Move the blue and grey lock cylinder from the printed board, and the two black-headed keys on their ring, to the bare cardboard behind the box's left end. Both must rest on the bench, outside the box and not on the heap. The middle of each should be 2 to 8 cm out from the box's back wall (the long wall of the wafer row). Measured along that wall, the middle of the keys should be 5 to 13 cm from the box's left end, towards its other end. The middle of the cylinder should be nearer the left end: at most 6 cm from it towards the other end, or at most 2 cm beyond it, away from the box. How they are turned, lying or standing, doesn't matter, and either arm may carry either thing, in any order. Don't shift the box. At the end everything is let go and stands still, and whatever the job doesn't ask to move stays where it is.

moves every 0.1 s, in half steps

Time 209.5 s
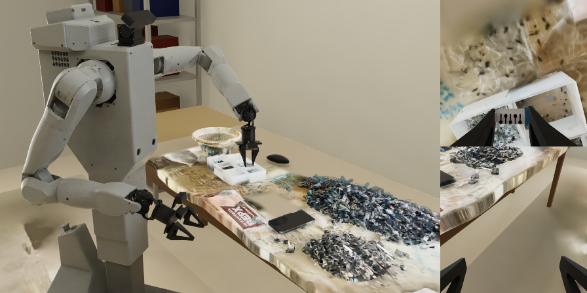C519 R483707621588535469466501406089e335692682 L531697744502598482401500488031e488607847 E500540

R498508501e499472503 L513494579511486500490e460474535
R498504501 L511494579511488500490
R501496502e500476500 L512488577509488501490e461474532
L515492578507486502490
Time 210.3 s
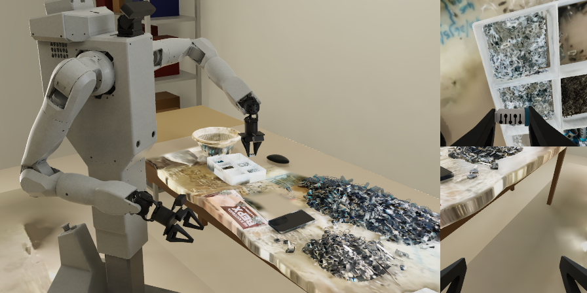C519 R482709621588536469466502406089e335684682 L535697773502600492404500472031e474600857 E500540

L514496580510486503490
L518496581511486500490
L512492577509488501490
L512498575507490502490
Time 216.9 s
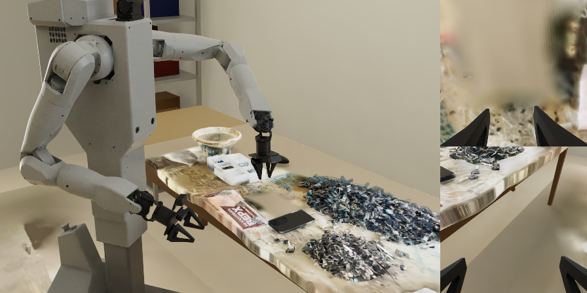C519 R483709621588536469467502406089e337671682 L545698710506599487408501460041e512598810 E500540

L503500424
L502502426496500500500
L503504424
R500504500 L504504426496500500500
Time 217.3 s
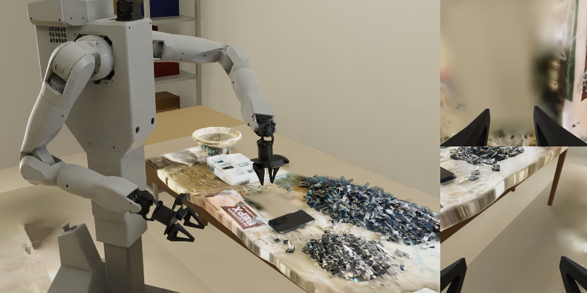C519 R483709621588536469467502406089e337671682 L545698698507599486408500460041e515601801 E500540

R500504500 L500502423
L502504422495500498500
R500504500 L504504426e505528445
R500504500 L501506425496502500500
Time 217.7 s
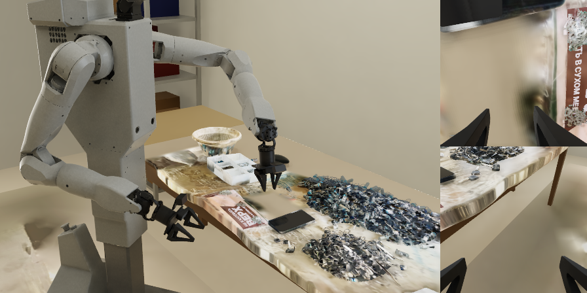C519 R483709621588536469467502406089e337671682 L546697681508598483408501461041e517604788 E500540

L499510423496502500500
L500508427
L499510425496500500500
R500504500 L504508419
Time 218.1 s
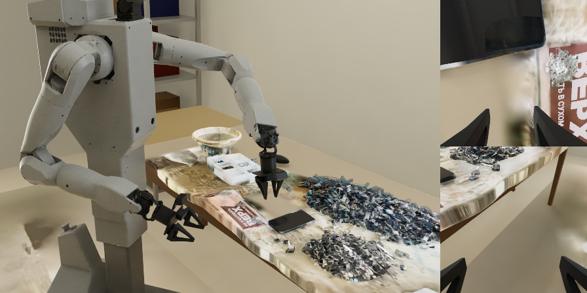C519 R483709621588536469467502406089e337671682 L546699670508598482408500462041e518607778 E500540

L503508424495500498500
L499508423e492532439
L500508423e488534436
R500504500 L500514427497500499500
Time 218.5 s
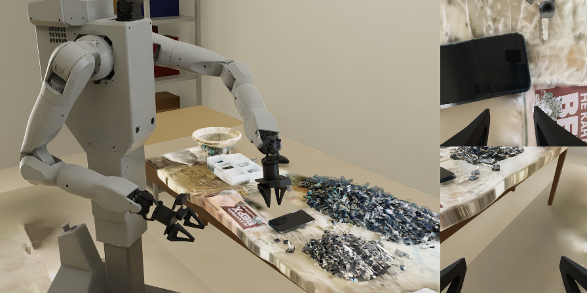C519 R483709621588536469467502406089e337671682 L548700653510597479408501461041e516612764 E500540

L498514428
L499508425496502500500
L501508431e484526440
L501506452e486524463
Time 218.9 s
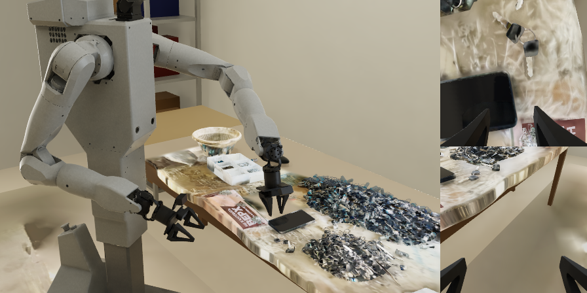C519 R483709621588536469467502406089e337671682 L548701640510597477407501462041e514614752 E500540

L497512465498498501500
L499510468
L505506468497500499500
L502504471
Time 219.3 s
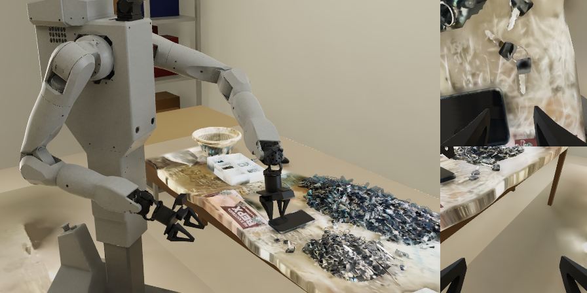C519 R483709621588536469467502406089e337671682 L548703635510597477408500462042e512615746 E500540

L501502474
L502502478
L504504481e492514486
L504504483e491514488
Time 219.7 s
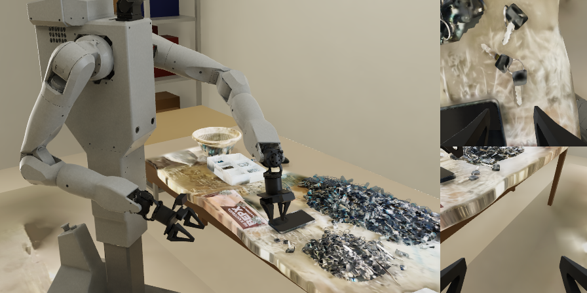C519 R483709621588536469467502406089e337671682 L548703631511597476407501462042e511616742 E500540

R500504500 L501506485
L499506485498500501500
R500504500 L501502491
hold
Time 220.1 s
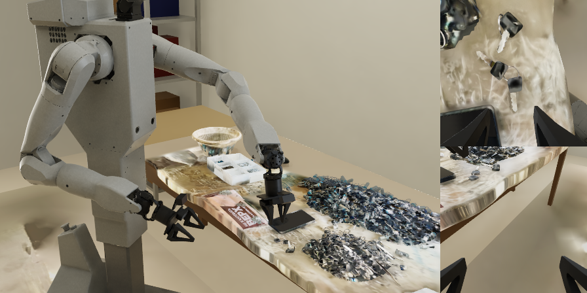C519 R483709621588536469467502406089e337671682 L548703628510596476407500462042e510617740 E500540

L503504501
L503502501
L503502501
L501502497
hold
hold
hold
hold
hold
L500504500
hold
hold
hold
L500504500
L500504500
hold
L501504502
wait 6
L497522499495496498500
L496542500490494495500
L491560505490492497500
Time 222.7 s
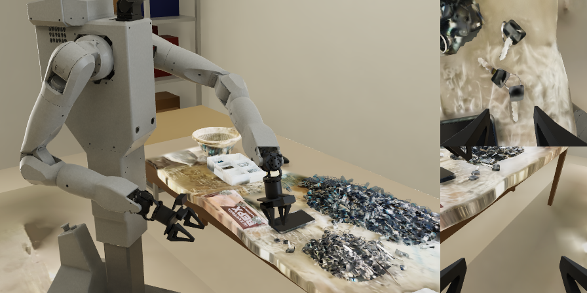C519 R483709621588536469467502406089e337671682 L548706627514595471409500459042e509620741 E500540

L490564508490492497500
R500504500 L494552500493494498500
L499544496e476540492
L505530496e479532489
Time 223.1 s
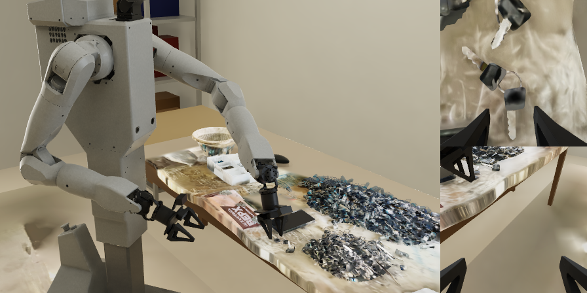C519 R483709621588536469467502406089e337671682 L547716629516593468410500457042e506627742 E500540

L501520491
L496518495
L496518495
L497514499499500498460
